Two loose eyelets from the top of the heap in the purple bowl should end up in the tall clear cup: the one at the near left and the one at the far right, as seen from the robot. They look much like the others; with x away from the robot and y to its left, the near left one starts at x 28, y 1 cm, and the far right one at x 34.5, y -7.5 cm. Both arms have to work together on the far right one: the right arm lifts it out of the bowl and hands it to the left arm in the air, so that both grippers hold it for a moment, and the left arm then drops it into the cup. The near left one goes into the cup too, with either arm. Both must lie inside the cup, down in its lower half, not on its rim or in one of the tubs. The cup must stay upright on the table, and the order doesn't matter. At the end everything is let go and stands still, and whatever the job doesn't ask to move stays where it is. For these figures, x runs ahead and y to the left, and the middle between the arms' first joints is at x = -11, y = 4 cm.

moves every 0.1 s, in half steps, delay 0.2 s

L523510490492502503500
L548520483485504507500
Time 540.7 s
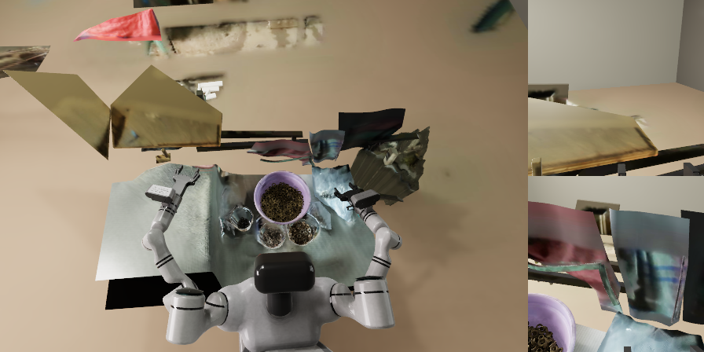C567 R580791362474556579595499533064e580756251 L420764373522527594597499478065e431754253

L563528476481506508493
L563530474479506508493e494500483
L563528476481508510495e483498484
L553526475481506512495
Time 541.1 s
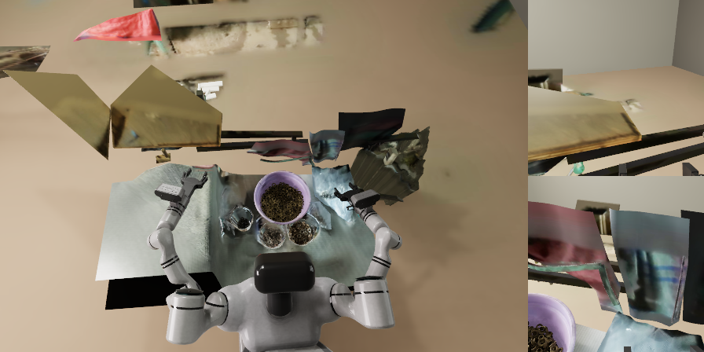C567 R580791362474556579595499533064e580756251 L433769369524540588597499474060e433755252

L555526473479506510500
L565524476481508510500e493496509
L566524479481506508495e487494511
L559524478481506510495
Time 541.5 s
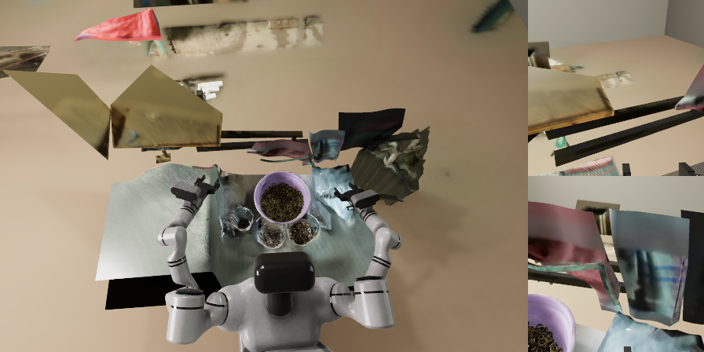C567 R580791362474556579595499533064e580756251 L447775363525556579595501470055e433755253

L559522478483508512500
L564520478483508510495
L569522477481508508500e488486539
L568520479481508508500e480482544
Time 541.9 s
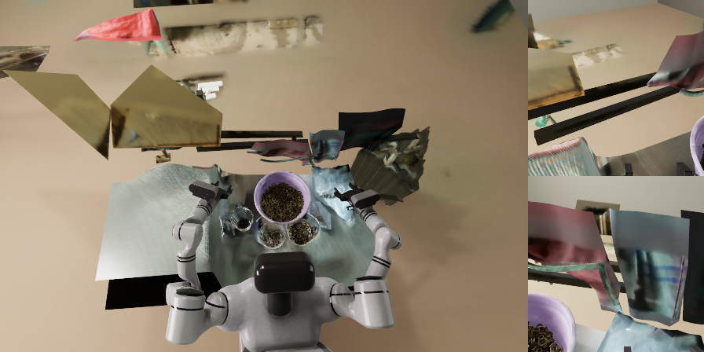C567 R580791362474556579595499533064e580756251 L457780359523567570594503466050e432754258

L556520480483508512495
L558522480481508510495
L567522477481508508500e511480555
L569520477481508508495e508474557
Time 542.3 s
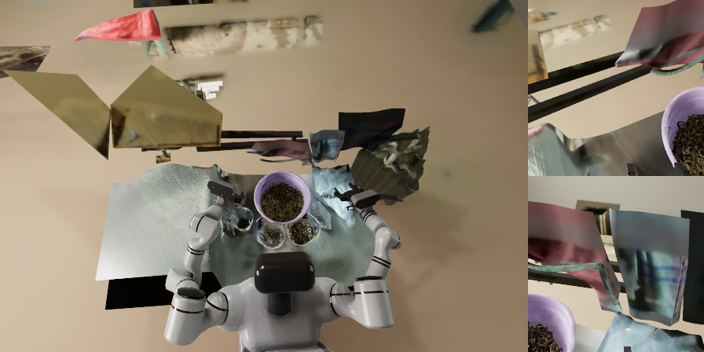C567 R580791362474556579595499533064e580756251 L472786353522579557592503461044e434750268

L560520480481508510500
L562520480483508510500
L569520477481508508495e529470553
L571520475481508508495e527464555
